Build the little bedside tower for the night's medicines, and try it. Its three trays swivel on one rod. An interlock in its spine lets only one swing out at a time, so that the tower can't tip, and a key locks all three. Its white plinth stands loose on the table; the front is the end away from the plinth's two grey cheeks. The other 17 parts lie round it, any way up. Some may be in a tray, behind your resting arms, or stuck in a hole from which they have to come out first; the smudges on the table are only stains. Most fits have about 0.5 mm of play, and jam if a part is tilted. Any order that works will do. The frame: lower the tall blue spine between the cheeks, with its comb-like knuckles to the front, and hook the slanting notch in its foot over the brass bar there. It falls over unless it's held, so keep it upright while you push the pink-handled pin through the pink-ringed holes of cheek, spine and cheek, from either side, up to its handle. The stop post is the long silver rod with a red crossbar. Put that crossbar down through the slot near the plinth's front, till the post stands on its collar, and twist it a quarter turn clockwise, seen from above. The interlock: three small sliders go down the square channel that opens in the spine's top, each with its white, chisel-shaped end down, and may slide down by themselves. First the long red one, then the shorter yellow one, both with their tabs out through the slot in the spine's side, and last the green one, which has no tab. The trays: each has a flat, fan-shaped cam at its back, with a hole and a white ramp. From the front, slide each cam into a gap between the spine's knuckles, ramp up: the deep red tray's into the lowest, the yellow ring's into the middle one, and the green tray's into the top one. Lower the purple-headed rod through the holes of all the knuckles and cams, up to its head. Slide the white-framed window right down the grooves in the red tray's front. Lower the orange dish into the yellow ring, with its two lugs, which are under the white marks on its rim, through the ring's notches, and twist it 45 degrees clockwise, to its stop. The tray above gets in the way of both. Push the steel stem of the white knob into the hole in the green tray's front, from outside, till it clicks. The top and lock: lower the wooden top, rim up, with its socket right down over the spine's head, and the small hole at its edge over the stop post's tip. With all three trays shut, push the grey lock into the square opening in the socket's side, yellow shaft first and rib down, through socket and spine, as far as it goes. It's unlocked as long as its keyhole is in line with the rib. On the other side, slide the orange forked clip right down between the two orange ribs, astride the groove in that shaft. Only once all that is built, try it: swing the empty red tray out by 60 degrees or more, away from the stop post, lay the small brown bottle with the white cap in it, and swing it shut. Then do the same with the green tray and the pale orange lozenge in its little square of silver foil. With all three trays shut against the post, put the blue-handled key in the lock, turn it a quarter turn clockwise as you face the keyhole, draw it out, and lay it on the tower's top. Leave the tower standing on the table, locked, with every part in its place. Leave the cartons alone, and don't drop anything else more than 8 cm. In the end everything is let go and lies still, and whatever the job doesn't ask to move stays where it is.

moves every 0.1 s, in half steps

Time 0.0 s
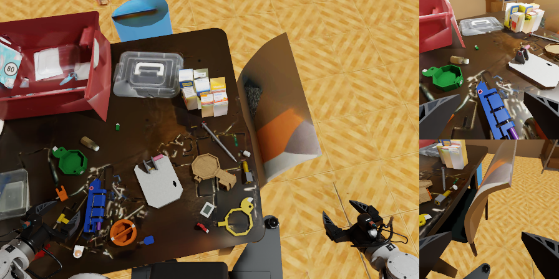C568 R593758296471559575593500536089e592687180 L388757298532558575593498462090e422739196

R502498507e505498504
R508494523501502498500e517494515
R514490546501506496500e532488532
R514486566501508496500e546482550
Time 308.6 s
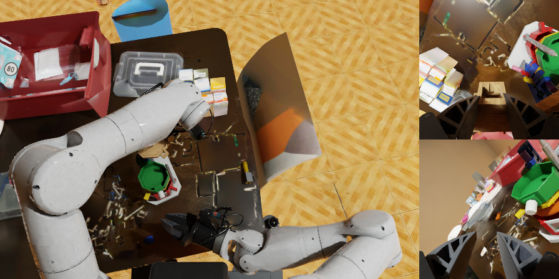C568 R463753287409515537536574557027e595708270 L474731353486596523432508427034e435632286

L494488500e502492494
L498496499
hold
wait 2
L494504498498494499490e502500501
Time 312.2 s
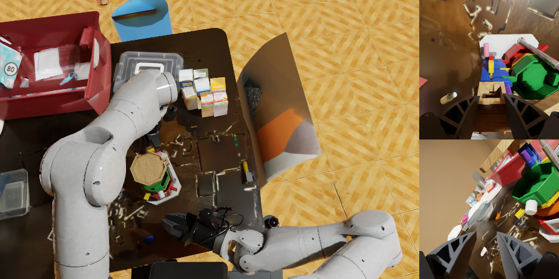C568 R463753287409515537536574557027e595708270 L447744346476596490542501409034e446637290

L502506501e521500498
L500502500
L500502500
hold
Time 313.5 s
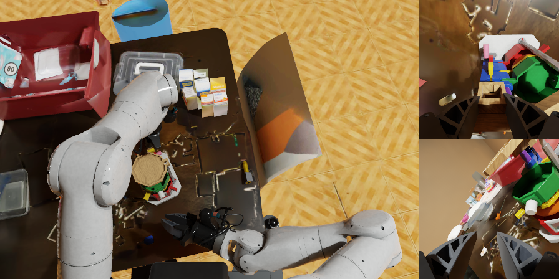C568 R463753287409515537536574557027e595708270 L447747346475596490542501409034e449638290

L500506500
L500506500e510504501
L500504500e511502499
L500504500
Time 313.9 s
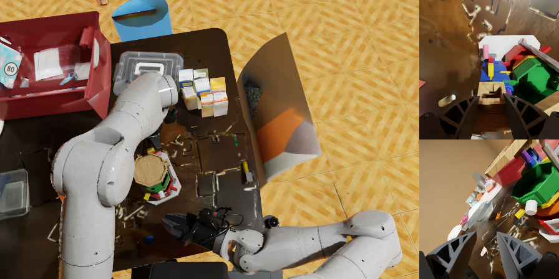C568 R463753287409515537536574557027e595708270 L447748346476596490542501409034e450638290

L500506500
L500508500
L500506500
L500506500
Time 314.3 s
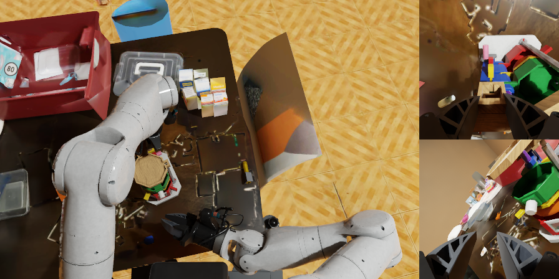C568 R463753287409515537536574557027e595708270 L447749346475596490542501409034e450639290

L499506502
L499506502
L500504500
hold
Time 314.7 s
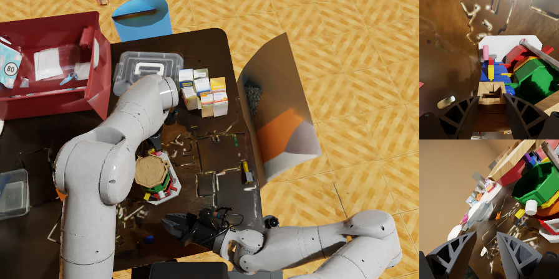C568 R463753287409515537536574557027e595708270 L447750346475596490542501409034e450639291

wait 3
L499502502
L499506502
L500506500
L502506501
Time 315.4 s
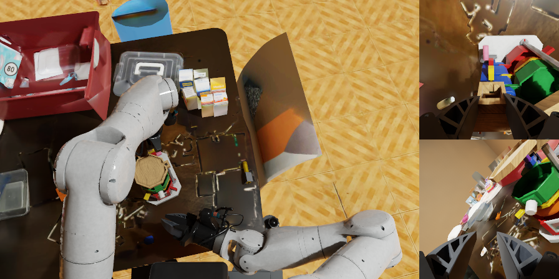C568 R463753287409515537536574557027e595708270 L447751346475596490542501409034e450640291

L502506501
L500506500
hold
hold
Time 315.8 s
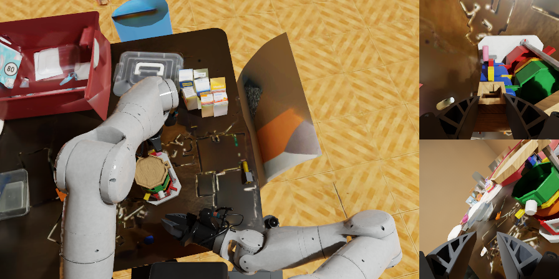C568 R463753287409515537536574557027e595708270 L447752346475596490542501409034e450640291

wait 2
L502500501500500500514
L502500501500500500510
L500500500500500500508
hold
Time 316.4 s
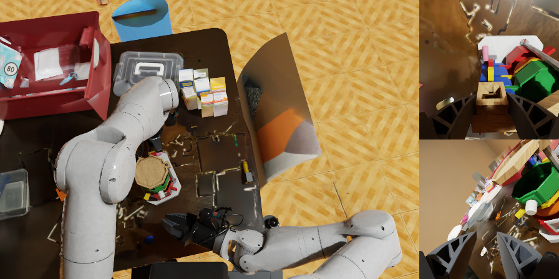C568 R463753287409515537536574557027e595708270 L447752346475596490542501409044e450640291

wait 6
L507476504e504492493
L516434509e512476480
L519422514e515472477
L511454512e508484486
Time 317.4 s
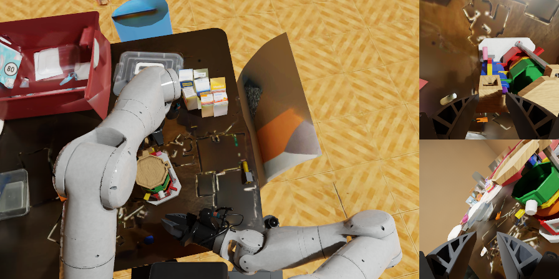C568 R463753287409515537536574557027e595708270 L450742347476596489542501409044e451637289

L501488504
hold
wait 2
L486500504502502501500e494498500
L447498518507508504500e475492499
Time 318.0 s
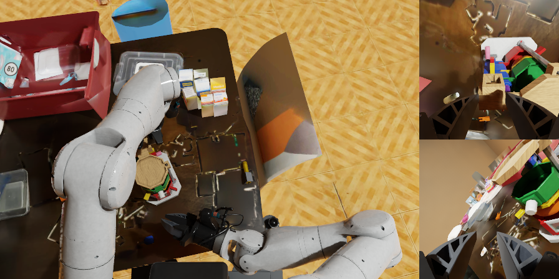C568 R463753287409515537536574557027e595708270 L447741349475596492540503409044e449636288

L395500533512516508500e447486497
L358502539517524507500e421482494
L343512534518530503500e402482487
L348522521518534497500e385484480
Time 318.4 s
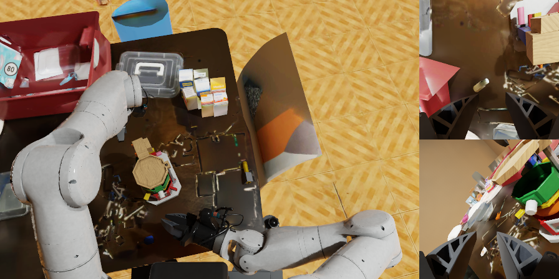C568 R463753287409515537536574557027e595708270 L419742358471595510519516403044e434633286

L372538503518538487500e376490469
L413552484519540476500e370498459
L460562464519542468500e372508451
L511562447518540459500e380518445
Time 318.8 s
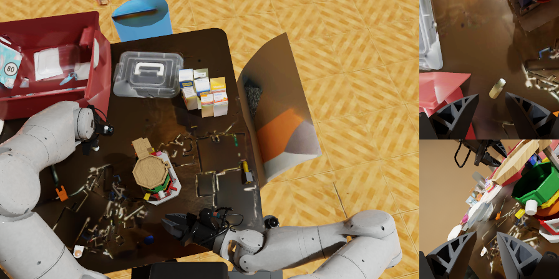C568 R463753287409515537536574557027e595708270 L406753355495595531491531405044e409633278

L552552436516536452500e393526445
L577534435514532450500e407530447
L582518438513526454500e426530452
L572504450511518462500e448526462
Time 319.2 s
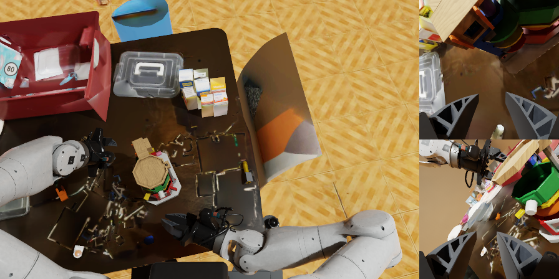C568 R463753287409515537536574557027e595708270 L421759343534586538482545412044e392639269

L547500468507508477500e469516477
L518498488502502492500e488506490
L505498497
hold
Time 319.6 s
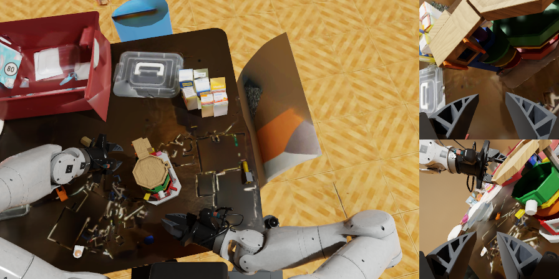C568 R463753287409515537536574557027e595708270 L425759340540583538483548414044e389640267

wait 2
R503508503499500496500e501494502
R511530513498496485500e502482509
R528554527494492471500e505462518
R549572547493490460500e509444521
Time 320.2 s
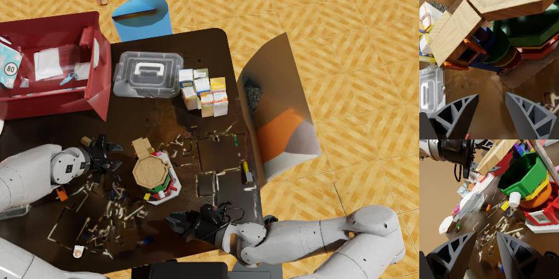C568 R467761291410530532544570556027e595703272 L425759340540583538483548414044e389640267

R568574559490492456500e509432521
R586566570486496454500e510424517
R598548573484498454500e509420511
R602526573484500460500e510422503
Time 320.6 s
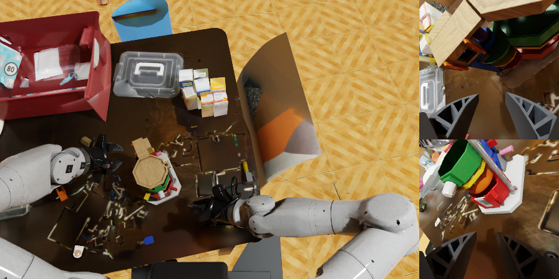C568 R485773303424561523563559550027e597688275 L425759340540583538483548414044e389640267

R595506567485504467500e509428496
R585492553484506475500e509438492
R563484541488504482500e507452491
R538488525493502490500e504472493
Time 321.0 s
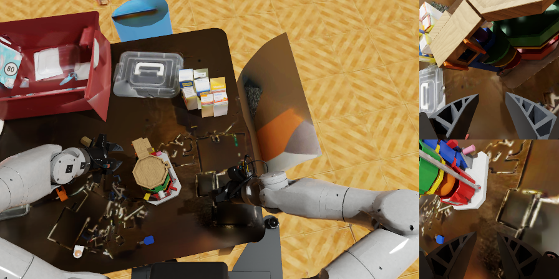C568 R500772312436575517574553543027e599677274 L425759340540583538483548414044e389640267

R516494511e501490496
R504500501
hold
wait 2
R516510511497504497500e500504500
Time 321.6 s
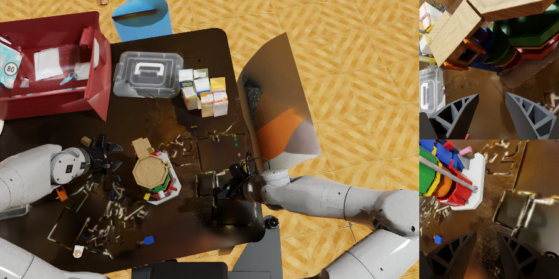C568 R501772313437576517575552542027e599676274 L425759340540583538483548414044e389640267

R554534536487514486500e500510500
R598556563478524475500e499518502
R626560575473530471500e499522502
R631550566470532473500e499522502
